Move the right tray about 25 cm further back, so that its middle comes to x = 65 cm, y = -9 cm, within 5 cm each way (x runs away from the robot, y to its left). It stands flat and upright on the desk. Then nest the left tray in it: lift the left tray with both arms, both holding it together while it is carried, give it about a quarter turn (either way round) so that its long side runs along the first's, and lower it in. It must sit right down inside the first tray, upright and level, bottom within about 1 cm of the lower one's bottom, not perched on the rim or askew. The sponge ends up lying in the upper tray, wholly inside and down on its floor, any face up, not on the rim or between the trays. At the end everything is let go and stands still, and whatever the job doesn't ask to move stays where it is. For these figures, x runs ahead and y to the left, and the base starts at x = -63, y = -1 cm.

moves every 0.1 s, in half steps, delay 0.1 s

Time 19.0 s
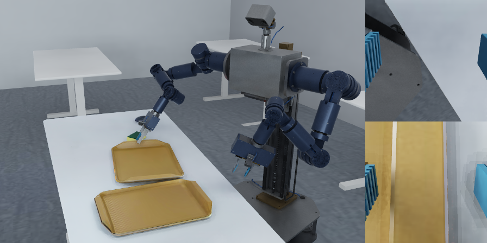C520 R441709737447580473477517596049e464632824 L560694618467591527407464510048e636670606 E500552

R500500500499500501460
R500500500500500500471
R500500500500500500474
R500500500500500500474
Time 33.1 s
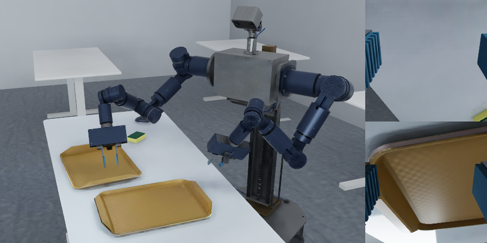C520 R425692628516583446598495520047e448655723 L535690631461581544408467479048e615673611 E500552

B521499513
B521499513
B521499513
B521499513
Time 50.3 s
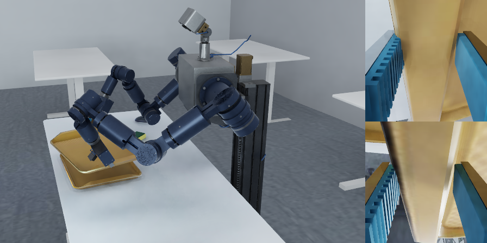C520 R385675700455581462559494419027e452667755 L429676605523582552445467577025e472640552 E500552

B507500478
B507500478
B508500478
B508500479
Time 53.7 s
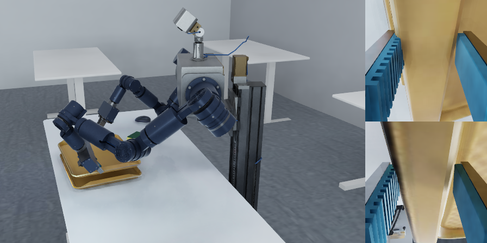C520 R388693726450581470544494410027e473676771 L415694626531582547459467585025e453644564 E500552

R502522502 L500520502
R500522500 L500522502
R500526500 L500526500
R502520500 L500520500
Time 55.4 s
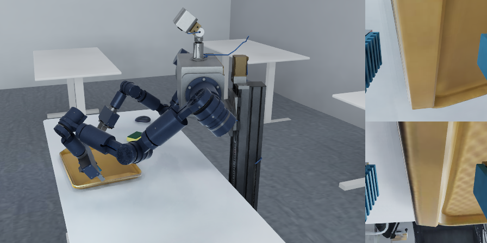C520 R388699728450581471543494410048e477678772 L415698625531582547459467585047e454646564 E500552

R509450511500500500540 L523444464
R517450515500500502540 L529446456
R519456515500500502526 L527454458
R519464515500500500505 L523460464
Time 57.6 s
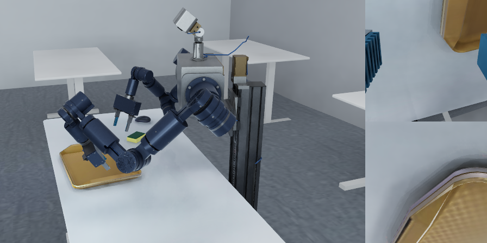C520 R421695752475595481576507436092e478667800 L424679610532582547459467585047e456649553 E500552

R597524569522472475500e529458566
R561512544513482485500e519474537
R523504518504494494500e509490515
R504500502
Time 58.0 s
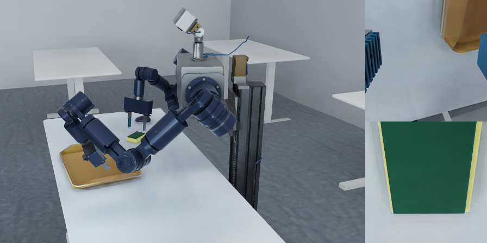C520 R438700764492599491588503452092e483660813 L424679610532582547459467585047e456649553 E500552

hold
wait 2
R498512498
R496522496
R494526494
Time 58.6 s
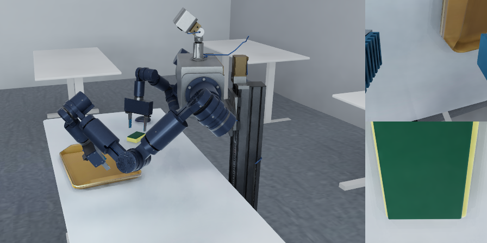C520 R438702764492599491588502452092e484660813 L424679610532582547459467585047e456649553 E500552

R496518496
R498516498
R496522494
R496526494
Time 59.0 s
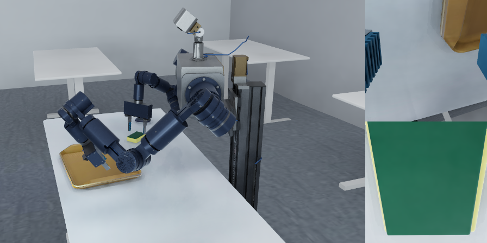C520 R437706764492599491588503452092e486661813 L424679610532582547459467585047e456649553 E500552

R496522496
R498520496
R496522494
R498514496500498500461
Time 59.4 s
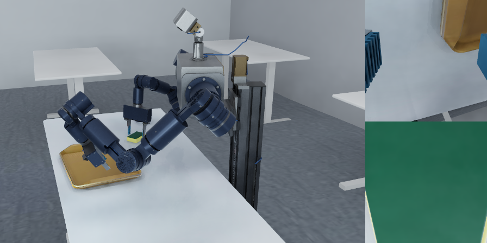C520 R437711762492599491588503452092e487662812 L424679610532582547459467585047e456649553 E500552

R500502498500498500461
R500500500500500500479
R500500502500500500495
hold
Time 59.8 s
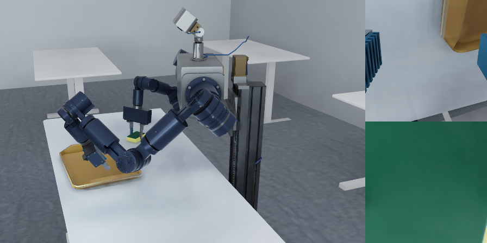C520 R436713762492599491588503453057e487663812 L424679610532582547459467585047e456649553 E500552

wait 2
R500474498500500500506
R498450496
R487432479
R479420460
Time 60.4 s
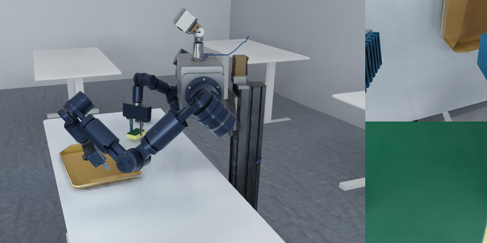C520 R436706761493599492588502452057e482662810 L424679611532582547459467585047e456649553 E500552

R474420448
R472426442
R474436448e422450473
R475442452e433440485
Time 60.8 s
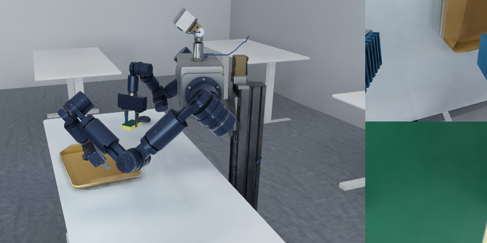C520 R431690750493599491588502452057e465658800 L424679611532582547459467585047e456649553 E500552

R486468477
R496490496
hold
hold
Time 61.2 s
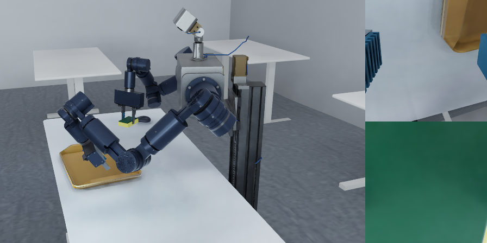C520 R429684745492599491588502453057e457651798 L424679610532582547459467585047e456649553 E500552

hold
R493502491e498502494
R476508468496504500500e490508473
R456514439492506499500e480514446
R442520414492506497500e473516422
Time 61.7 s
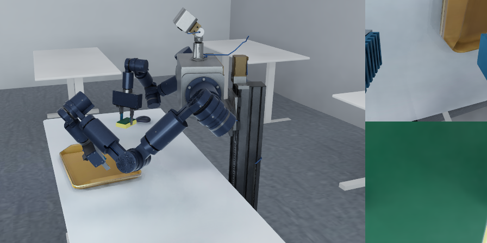C520 R425685741492599489587501451057e456652794 L424679611532582547459467585047e456649553 E500552

R435526395492506497500e469516402
R438530385496504500500e476514390
R446534382e480508380
R458534385502502500500e488502383
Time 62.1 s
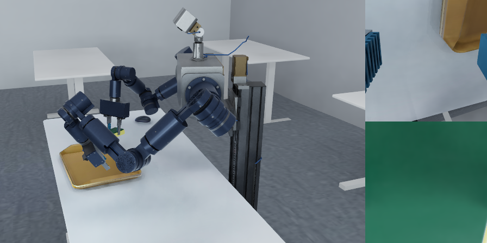C520 R412692719493599486585498447056e450655773 L424679611532582547459467585047e456649553 E500552

R471532396506500500500e496496389
R482526413508498503500e501494404
R491518433506498502500e505494428
R495510462e503494458
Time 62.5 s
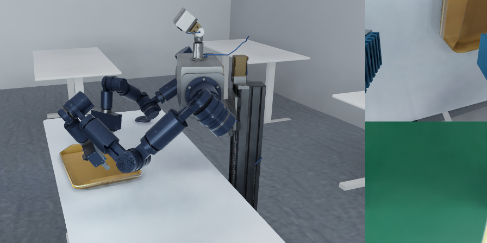C520 R406698698493599490585501447056e449655753 L424679611532582547459467585047e456649553 E500552

R499502486e501496484
hold
hold
hold
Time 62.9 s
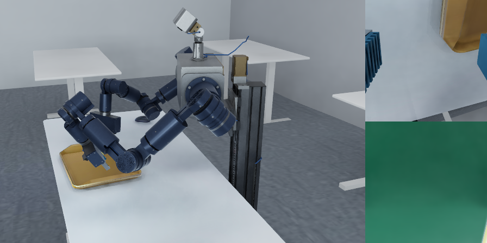C520 R405699695492599491585502448056e450655748 L424679611532582547459467585047e456649553 E500552

hold
R500512500
R498524500502500500500
R500522500
R500522500
R500526502
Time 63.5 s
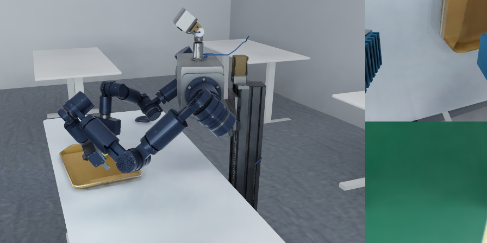C520 R405703694492599491585502448056e451656748 L424679611532582547459467585047e456649553 E500552

R500522500
R500520500
R500520500
R500510500502498500524
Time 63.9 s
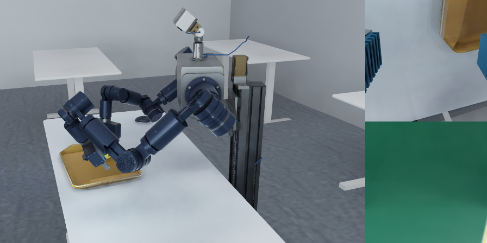C520 R405708694492599491585502448057e452658748 L424679611532582547459467585047e456649553 E500552

R500502500502498500524
R500500500500500500509
hold
hold
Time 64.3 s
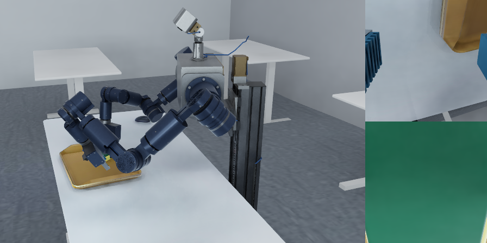C520 R405709695492599492586503448080e452658748 L424679611532582547459467585047e456649553 E500552

hold
R500482500
R500466500
R504448502
R510434505
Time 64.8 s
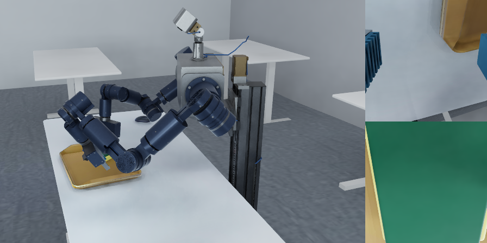C520 R405704696492599493585503448080e451656748 L424679611532582547459467585047e456649553 E500552

R525430516
R538428527
R542436531
R544446529
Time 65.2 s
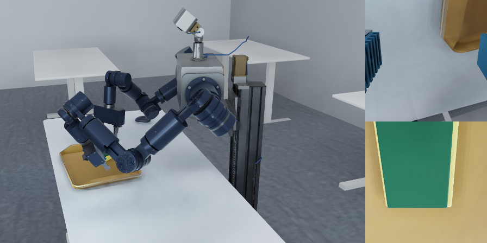C520 R411689699492599492586503448081e449654748 L424679611532582547459467585047e456649553 E500552

R538454525
R533460522
R527466518
R523472514e484482525
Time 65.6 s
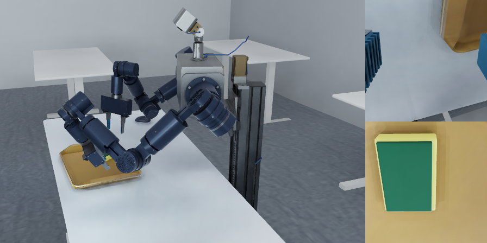C520 R419679705492599493585503448081e449654749 L424679611532582547459467585047e456649553 E500552

R514486507e484484527
R502496506
hold
hold
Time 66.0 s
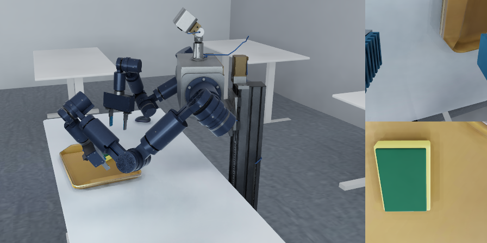C520 R421676706492599492585503448081e447651751 L424679611532582547459467585047e456649553 E500552

hold
hold
hold
hold
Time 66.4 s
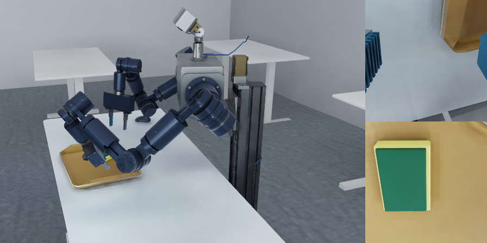C520 R421676706492599492585503448081e447651751 L424679611532582547459467585047e456649553 E500552

hold
hold
hold
hold
